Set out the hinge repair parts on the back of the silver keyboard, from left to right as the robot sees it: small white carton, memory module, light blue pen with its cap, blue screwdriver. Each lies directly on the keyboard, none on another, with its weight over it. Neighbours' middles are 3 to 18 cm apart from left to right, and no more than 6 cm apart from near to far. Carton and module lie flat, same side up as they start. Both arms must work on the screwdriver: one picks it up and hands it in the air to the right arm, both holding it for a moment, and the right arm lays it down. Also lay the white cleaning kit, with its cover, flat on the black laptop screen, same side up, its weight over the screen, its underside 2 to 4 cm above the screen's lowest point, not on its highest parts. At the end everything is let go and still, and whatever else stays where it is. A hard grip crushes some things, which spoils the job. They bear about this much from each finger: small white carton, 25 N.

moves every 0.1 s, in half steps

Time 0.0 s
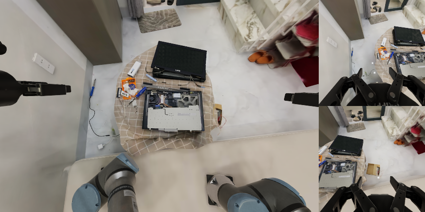C571 R600578282504588548600499493088 L416578295503588547600501492087

L506510513500502500474
L514518524498502501474
L530542557496506501474
L545564585494508502490
L561586613491514501485
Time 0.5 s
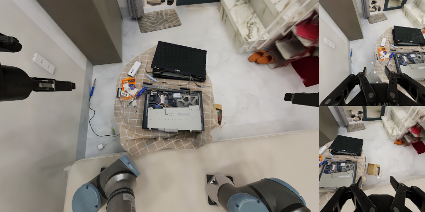C571 R600578282504588548600499493088 L418582300503589546600501490062

L573604634489518502500
L581614648489520502500
L587620656488522503500
L589624659488524503500
L590624661486524504500
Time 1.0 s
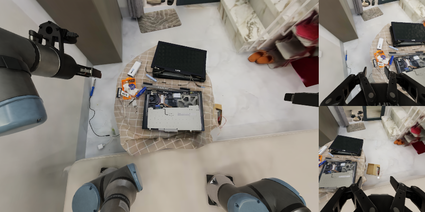C571 R600578282504588548600499493088 L428597320507591540598501481062

L590624661486524504500
L590624661486524504500
L589628659486524504500
L588632658485524503500
L582642649487524502500
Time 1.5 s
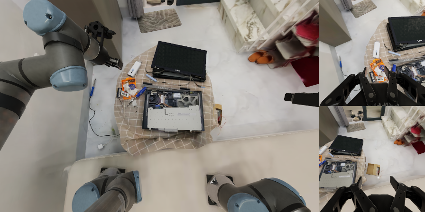C571 R600578282504588548600499493088 L443618346509594532595501468062

L578652643487524502500
L566652617488522503500
L553650594489520502500
L536626565492516503500
L525604541494512502500
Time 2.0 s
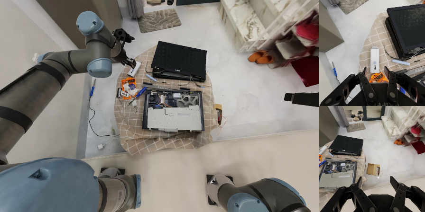C571 R600578282504588548600499493088 L452639363511596525591500458062

L513570523497508502500
L508542512
L504522507
L502512503
L501506502
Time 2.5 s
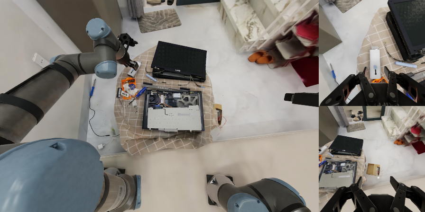C571 R600578282504588548600499493088 L453646365511597523589500455062

L501504502
hold
hold
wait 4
L506504508
L509508518
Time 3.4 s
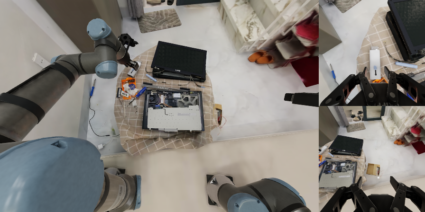C571 R600578282504588548600499493088 L453646365511597523589500455062

L513518523
L512526526
L510532522
L509536518
L506534513
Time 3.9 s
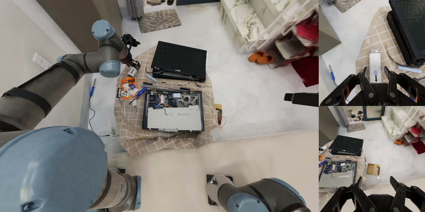C571 R600578282504588548600499493088 L455650369511597523589500455062

L505532511
L503528508
L503526505
L502518503
L501514502
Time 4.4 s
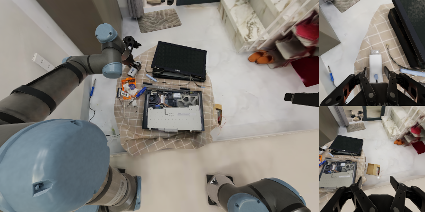C571 R600578282504588548600499493088 L455654370511597523589501455062

L502508499499500498460
L502506499499500498460
L501504497499500498460
hold
L499502498500500500460
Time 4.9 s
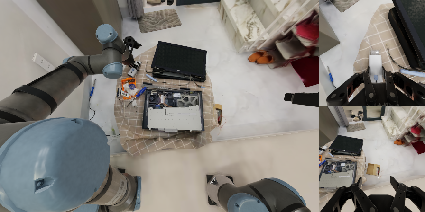C571 R600578282504588548600499493088 L456654370512596523589500455042

L499502498500500500460
L499502498498500501460
L499502498498500501460
hold
hold
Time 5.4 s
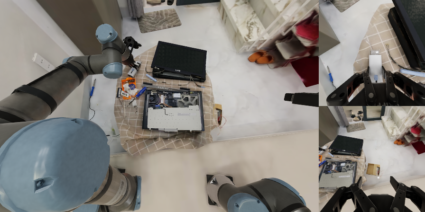C571 R600578282504588548600499493088 L456654370512597523589500455042

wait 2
L499494498
L499486498
L499468498
L500450500
L499442503
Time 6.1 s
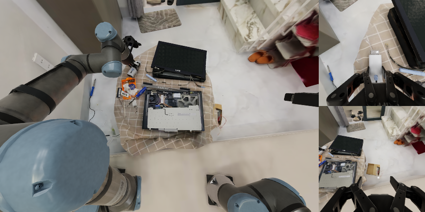C571 R600578282504588548600499493088 L455652370512597522589499455042

L499442503
L499456503
L500470500
L500480500
L500486500
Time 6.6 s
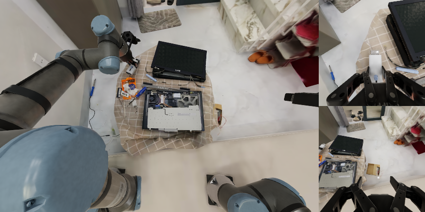C571 R600578282504588548600499493088 L455647370512597522589499455042

L499490503
L499492503
L499492503
L501494502
hold
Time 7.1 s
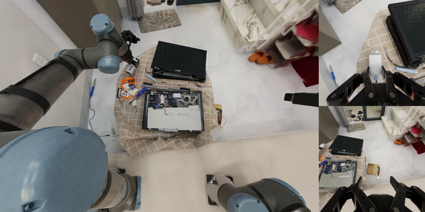C571 R600578282504588548600499493088 L455646370512597523589500455042

hold
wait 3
L502486499
L503468501
L528434503500498500490
L551404504500496500490
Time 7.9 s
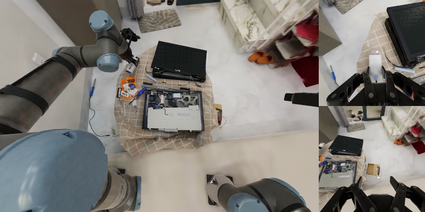C571 R600578282504588548600499493088 L456643370512597523589500455042

L600398510499492503490
L640402515499488506490
L675424518499484506490
L698448520497482507490
L711474521497482507490
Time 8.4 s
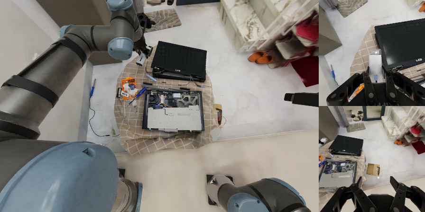C571 R600578282504588548600499493088 L478629373508597523592502461042

L718490521497480507490
L707504519497480507490
L694516517497480507490
L668526513497480507490
L645534512497480507490
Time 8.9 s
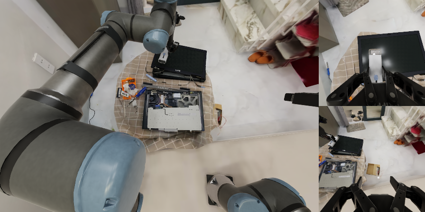C571 R600578282504588548600499493088 L507628376502597522595505470042

L616542509497484507490
L594548507497486507490
L568552505498490504490
L549552506498494504490
L531550503
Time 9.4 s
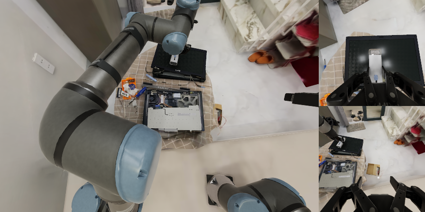C571 R600578282504588548600499493088 L521635377498598521597507477042

L518548502
L511542502
L506538501
L503530501
L500522500
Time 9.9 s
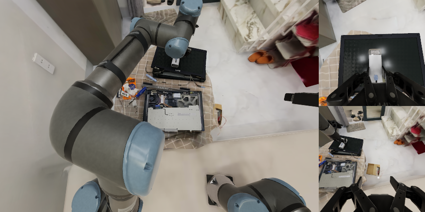C571 R600578282504588548600499493088 L523639377498598521597507477042

L500516500500500500520
L498512501500500500520
L498510501500500500520
L500508500500500500520
L500506500500500500518
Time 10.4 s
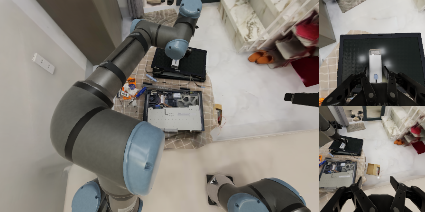C571 R600578282504588548600499493088 L523640377498598522597507477060

L499506498
hold
hold
hold
hold
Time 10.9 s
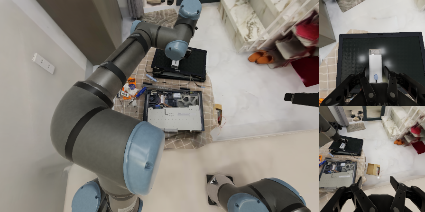C571 R600578282504588548600499493088 L523641377498598521597507477062

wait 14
L500486500
L500470500
L489446495500498500461
L481428489500498500461
L443426466497484495461
L412430443496468491490
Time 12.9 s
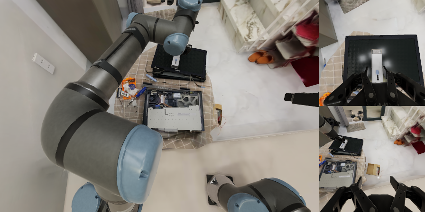C571 R600578282504588548600499493088 L520633375498598521598507479045

L377448421494438480471
L354466403493412471485
L340488393490392463500
L332506388490378459500
L340536393488372457500
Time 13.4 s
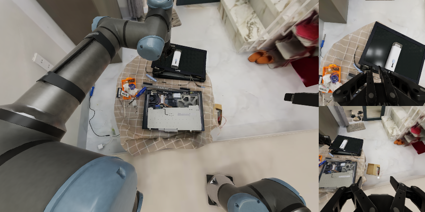C571 R600578282504588548600499493088 L498628362504598518597492524022

L350564398487368456500
L381590418489384462500
L410608437491402468500
L442600457494432477500
L465588473496458486500
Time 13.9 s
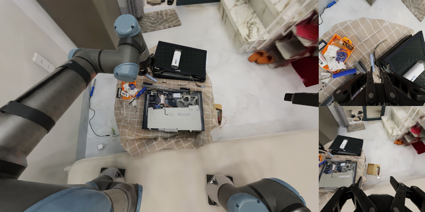C571 R600578282504588548600499493088 L481640351512598518566479572022

L482560483497476492500
L492538491499488496500
L497524495
L499516498
L499512498
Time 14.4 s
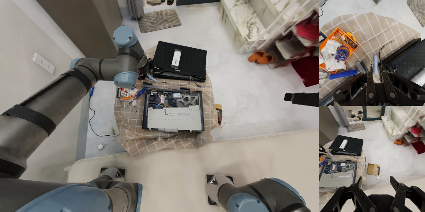C571 R600578282504588548600499493088 L480645349514597519560477577022

L499508498
L499508498
L499504498
hold
hold
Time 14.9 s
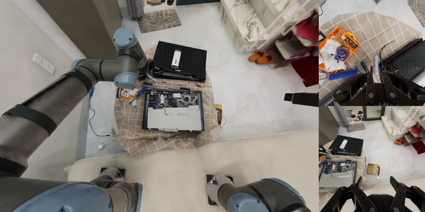C571 R600578282504588548600499493088 L480646349514597518560477577022

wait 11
L496506505
L491514511499500498500
L487520516498500497500
L483528521
L486532522495500496500
L491532523495500496500
L497532521
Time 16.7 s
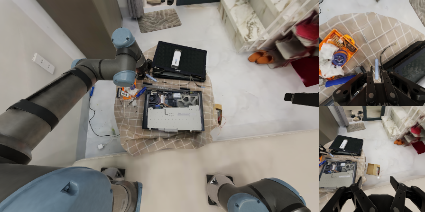C571 R600578282504588548600499493088 L478649352515597517559477577022

L501530519
L504528517
L504528514
L505526511
L504524507
